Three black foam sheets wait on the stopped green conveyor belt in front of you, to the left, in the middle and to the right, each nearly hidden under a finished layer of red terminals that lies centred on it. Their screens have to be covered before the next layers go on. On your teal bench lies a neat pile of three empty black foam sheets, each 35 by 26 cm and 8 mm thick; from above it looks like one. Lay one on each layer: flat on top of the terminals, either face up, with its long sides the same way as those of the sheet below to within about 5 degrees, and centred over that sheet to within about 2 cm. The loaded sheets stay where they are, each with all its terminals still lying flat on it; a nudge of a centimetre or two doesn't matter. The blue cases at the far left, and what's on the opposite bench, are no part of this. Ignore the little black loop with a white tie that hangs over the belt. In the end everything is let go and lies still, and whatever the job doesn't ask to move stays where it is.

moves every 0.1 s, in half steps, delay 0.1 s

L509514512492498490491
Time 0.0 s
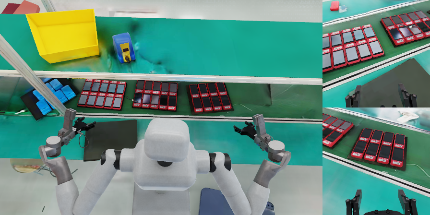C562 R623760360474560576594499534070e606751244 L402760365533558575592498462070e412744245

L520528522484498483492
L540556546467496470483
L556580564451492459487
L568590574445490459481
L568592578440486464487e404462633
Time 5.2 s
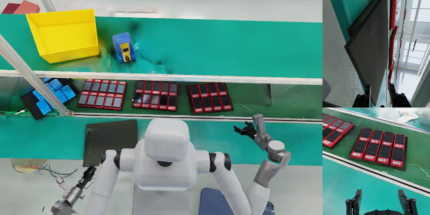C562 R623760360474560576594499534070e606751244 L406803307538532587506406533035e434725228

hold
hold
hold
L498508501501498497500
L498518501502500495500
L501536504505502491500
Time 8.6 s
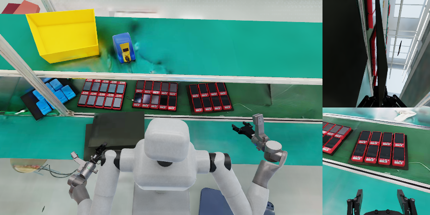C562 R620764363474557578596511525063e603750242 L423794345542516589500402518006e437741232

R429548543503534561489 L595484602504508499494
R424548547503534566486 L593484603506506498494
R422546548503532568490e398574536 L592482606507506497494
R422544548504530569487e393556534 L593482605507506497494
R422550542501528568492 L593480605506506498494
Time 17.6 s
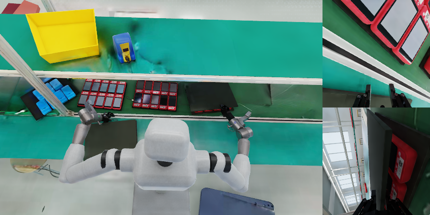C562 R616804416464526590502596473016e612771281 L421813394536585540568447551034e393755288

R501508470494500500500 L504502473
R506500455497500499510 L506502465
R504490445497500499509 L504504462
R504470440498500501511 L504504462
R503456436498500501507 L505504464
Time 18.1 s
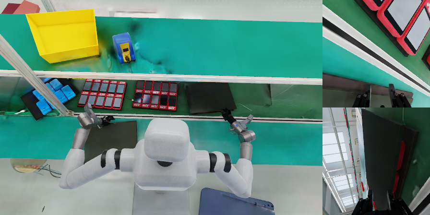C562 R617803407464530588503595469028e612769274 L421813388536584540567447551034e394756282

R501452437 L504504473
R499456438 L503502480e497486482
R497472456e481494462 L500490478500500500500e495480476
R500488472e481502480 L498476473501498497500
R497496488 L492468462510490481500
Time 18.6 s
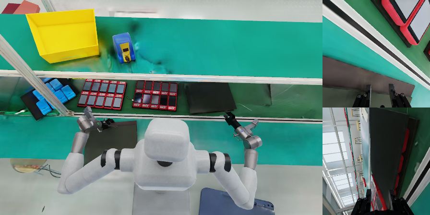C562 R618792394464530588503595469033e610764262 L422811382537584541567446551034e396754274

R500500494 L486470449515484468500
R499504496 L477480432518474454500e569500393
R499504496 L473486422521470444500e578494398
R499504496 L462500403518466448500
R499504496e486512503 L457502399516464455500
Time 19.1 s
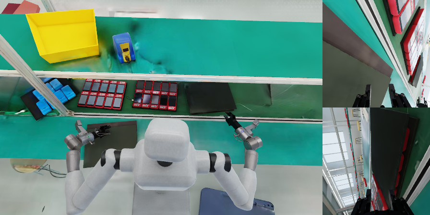C562 R618791393464530588503595469033e609764261 L420804367555557560532418548034e411754254

Re484514504 L457502392517460467500e591464416
R501496502 L456504384516458476500
L462506371514464486500
L465510370510470494500e577440444
L472508376507478501500e559442459
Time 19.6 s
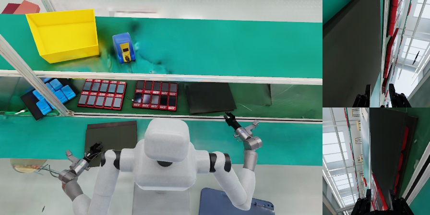C562 R618791393464530588503595469033e608766261 L410803340544532584499407536034e433747235

L476510374503484507500
L482510380502492510500
Re491510506 L488512384500498511500e486422480
Re490510506 L495512416499500507500e478436487
L500512440495502504500
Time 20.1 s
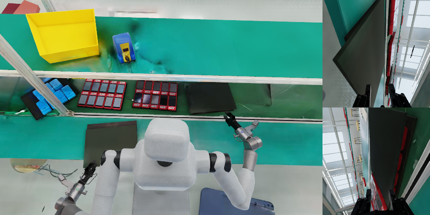C562 R618792393464530588503595468033e607767261 L406805311534530589503405531034e440732228

L502506471
L500504489
hold
hold
hold
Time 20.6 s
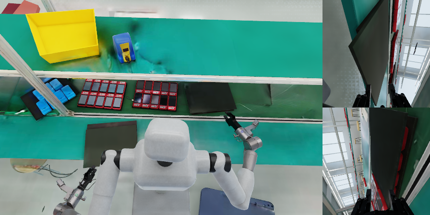C562 R618791393464530588503595469033e606767262 L406806306534532589504405532034e438728228

L500508500501500497500
L500518500
L502536506506502493500
L503546507509502490500
L506544521507500491500
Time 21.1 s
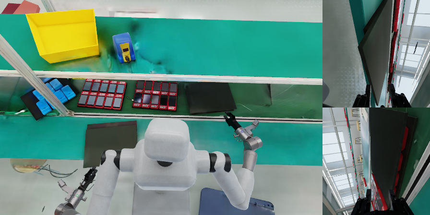C562 R618792393464530588503595469033e606767262 L406810306536528589501405530034e435732229

L511536532505500491500
L516522541e487522511
L518512545e495510504
L515504533
L511498523
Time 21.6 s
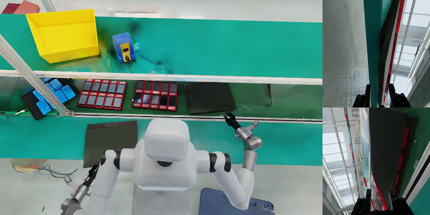C562 R618792393464530588503595469033e606767262 L409817314537524590497404527034e432739232

L504500511500500500465
L502498506500500500465
L499498503500500500478
L500502500500500500487
L500502500500498500488
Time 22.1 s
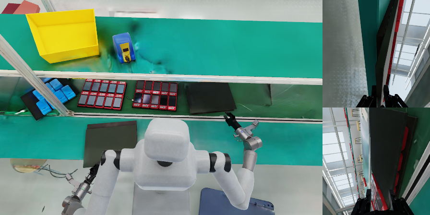C562 R618792393464530588503595469033e606767262 L410817316538524590497404527013e432739232

L500502500500498500488
hold
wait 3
L499488503503500501490
L500476506505500502490
L502446516512502502490
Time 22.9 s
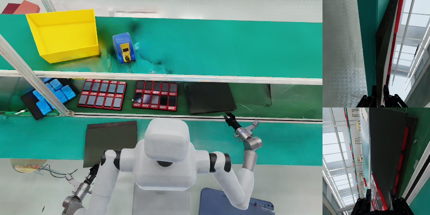C562 R618792393464530588503595469033e606767262 L410816316537523590497404526012e433739232

L503424525518502502490
L513420549513504501490
L522426571509504501492
L533430594507506501493
L541436609504508500493
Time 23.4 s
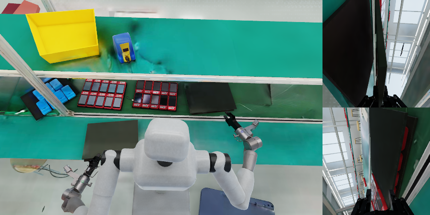C562 R618792393464530588503595469033e606767262 L412800328538516591498402518008e435737231

L556448613506510500493e480518510
L568462611506510500493e467516515
L583484605502512499493
L590488606504512499493
L590488606504510499493
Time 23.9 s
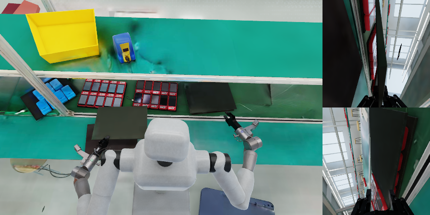C562 R618792393464530588503595469033e606767262 L427794355544517588500402519008e432744234

L592486607506510498493
L592486606506510498493
L592486606506510498493
L592486606506510498493
L592486607504510499493
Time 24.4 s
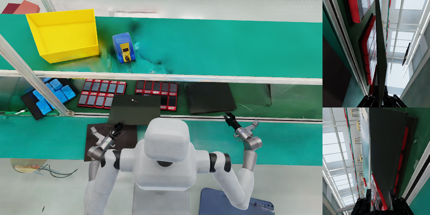C562 R618792393464530588503595469033e606767262 L448794381549517585501402518008e428761248

L590488606504508499493
L588486607506508498493
L582492599505508496493
L576498593503506497493
L565506577
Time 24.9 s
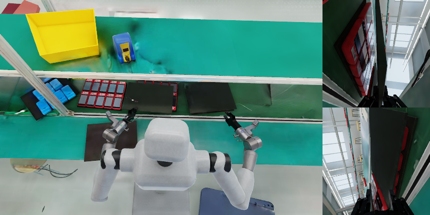C562 R618792393464530588503595469033e606767262 L468795406554516582502402518008e428778270

L557508568
L541508548
L528504532
L512498515
L506494504
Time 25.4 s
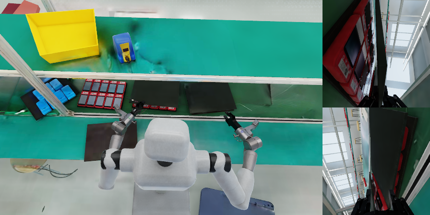C562 R618792393464530588503595469033e606767262 L478798419555516582502402518008e433784284

L503494501
L503494501
L503494501
L503496501
L501496502
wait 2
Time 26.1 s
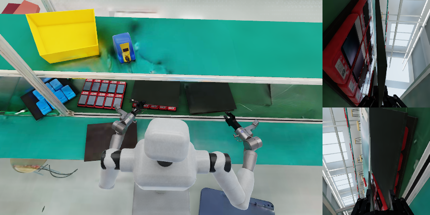C562 R618792393464530588503595469033e606767262 L479797419555515582501401517008e433784285

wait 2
L500504500
L500510500
L501522497494500502514
L501532497490502502500
L500534496483502500509
L500534496479500502500
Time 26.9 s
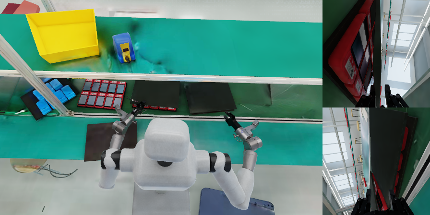C562 R618792393464530588503595469033e606767262 L479802419556519581502402522019e433784285

L499520498484500504500
L500510500490500502500
L498504501
hold
hold
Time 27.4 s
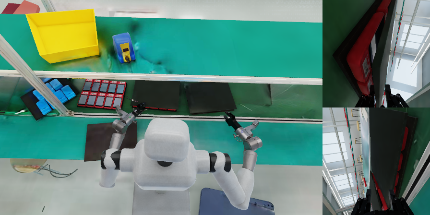C562 R618792393464530588503595469033e606767262 L479806419556528578503405532019e433784286

hold
L497500493
L498500484
L497500465
L494500453
L487486447499498503515
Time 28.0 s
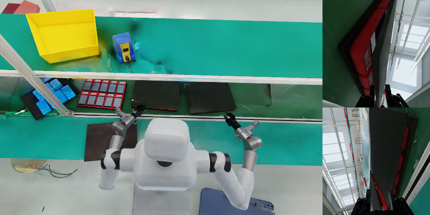C562 R618792393464530588503595469033e606767262 L479805414556528578503405532019e433784282

L482474445495496504515
L453474452484486513510
L426482461475476523500
L400490471464468529500
L386500474456464530500
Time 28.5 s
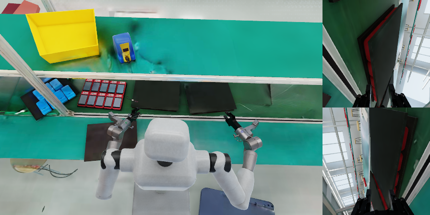C562 R618792393464530588503595469033e606767262 L466802403540547579509412548034e431780273

L380496481455464527500
L381496483453464523500
L383500486453466517500
L386502489455468511500e274372597
L386518494468480513500
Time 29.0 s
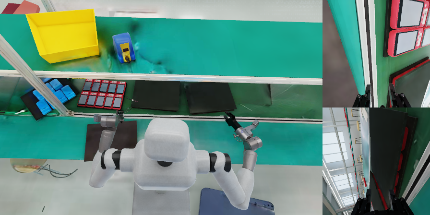C562 R618792393464530588503595469033e606767262 L438804396508583556500444583034e419778287

L390528494479488513500e415422519
L433528494489494504500e457454500
L452522498496498506500
L481514497
L492506497
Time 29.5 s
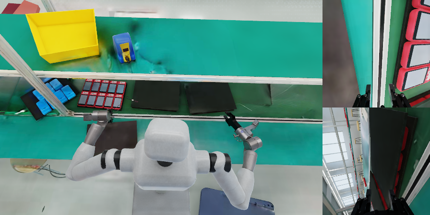C562 R618792393464530588503595469033e606767262 L420809395499589545496455589034e397762293

hold
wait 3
L497508499
L498516501
L499528498
L503538497
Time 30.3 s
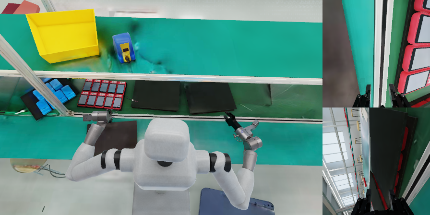C562 R618792393464530588503595469033e606767262 L419811396498589545496455589034e397762292

L503530492499504498500
L504520490499506498500e495492487
L503510480502514499500e491486473
L503504471503522501500
L505502464503524501500
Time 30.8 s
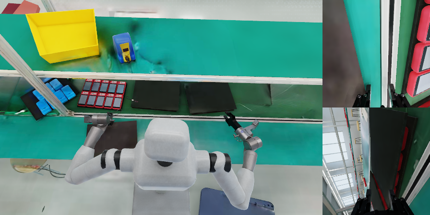C562 R618792393464530588503595469033e606767262 L421816393503589546503454589034e397761287

L506504461503526501500
L507506458502526499500e510492449
L506506457502526499500e515498451
L505506459501524497500
L504506462499522498500
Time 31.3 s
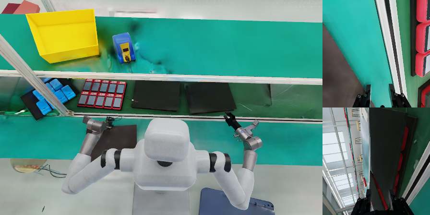C562 R618792393464530588503595469033e606767262 L423815385515586548524449583033e398758276

L502504471502516499500
L498502479502512499500e518508476
L492490480510524494500e525508464
L487478479519536488500
L488472460529526476500
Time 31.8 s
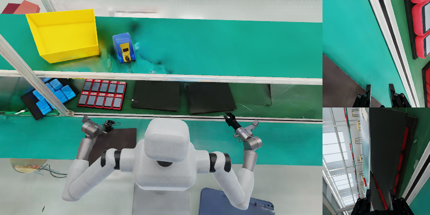C562 R618792393464530588503595469033e606767262 L424813380529582550540442571034e403757267

L499472438535514464500
L505484405533492459500
L512486390532476455500
L513492376527468459500e661476397
L505498373523464465500e656460421
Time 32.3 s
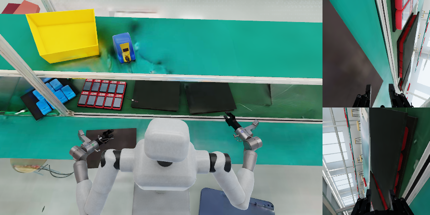C562 R618792393464530588503595469033e606767262 L426805361551548572517413546034e428757245

L502506364516468481500
L499508367515468490500
L498504370514474499500e581414459
L497508363511478506500e536388455
L502516355504488511500e505384459
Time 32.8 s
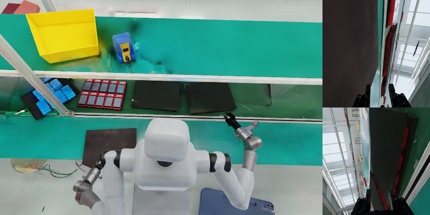C562 R618792393464530588503595469033e606767262 L426805330535528589499405530034e457744232

L507520360499496509500
L504514402498500505500
L500512435497500503500
L502506471e479474496
L503504490e481480497
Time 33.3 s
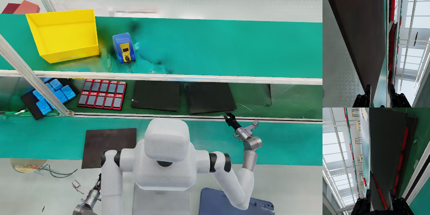C562 R618792393464530588503595469033e606767262 L426807306530528591505404528034e456727226

L505504496
hold
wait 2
L499512498
L496520500501498497500
L491534504506496493500
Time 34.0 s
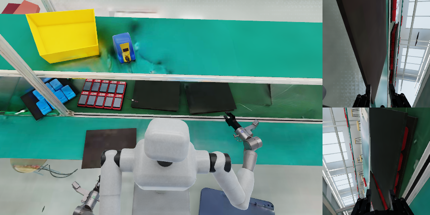C562 R618792393464530588503595469033e606767262 L426809304530529591505404529034e453726226

L487546505508494493500e456538509
L494544517506496493500e456534509
L504538526504498494500
L509522539
L512510547
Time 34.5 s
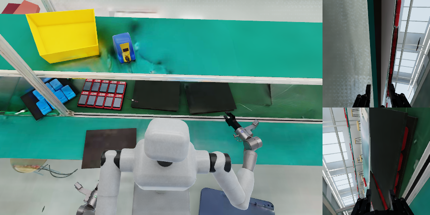C562 R618792393464530588503595469033e606767262 L424818308528523593499403525034e447734228

L511500539e486502501
L509498527e478496500
L508500510500502500466
L506500504500502500466
L503500501500500500479
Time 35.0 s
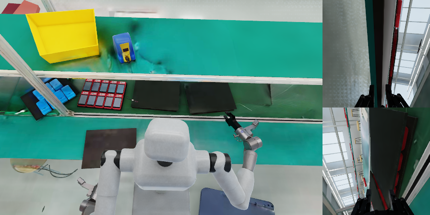C562 R618792393464530588503595469033e606767262 L426819315527522594499403524016e445735228

L502500499500500500489
L502500499500500500489
L502500499500500500489
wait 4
L501488502502502499490
L500476506
L498450516506500500490
L496430523512500502490
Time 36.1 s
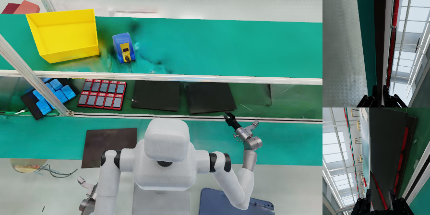C562 R618792393464530588503595469033e606767262 L427815316528521594498402522009e445734228

L493422548512502502492
L491422570507502501493e494480496
L488424595505504502494e489498500
L487430608503506501494
L479442620504508500494
